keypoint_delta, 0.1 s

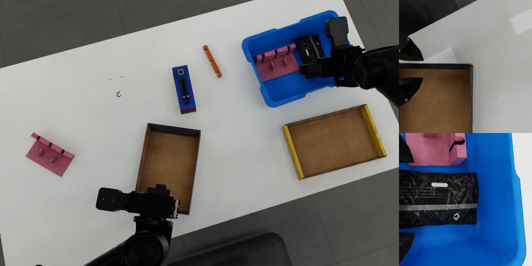R 358 1008 463, -11 90 42, 97 1 24, 88. L -98 949 29, 0 100 1, 14 -1 99, 24. Camera 1024, 0 97 24, 100 0 0

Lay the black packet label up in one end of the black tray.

R501500500495501500504500502 L499487497498501494499500503
